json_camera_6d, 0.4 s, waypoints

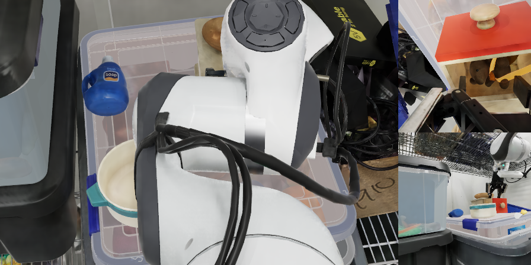R 83 -50 893, 7 15 99, -99 -9 8, 58. Camera 1030, 0 -62 -79
{"arm": {"position": [0.083, -0.050, 0.893], "rotation": [-0.106, 0.983, -0.147, -0.992, -0.095, 0.082], "gripper": 0.058}}

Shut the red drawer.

{"arm": {"position": [0.085, -0.002, 0.831], "rotation": [0.020, 1.000, -0.012, -1.000, 0.019, -0.023], "gripper": 0.058}}
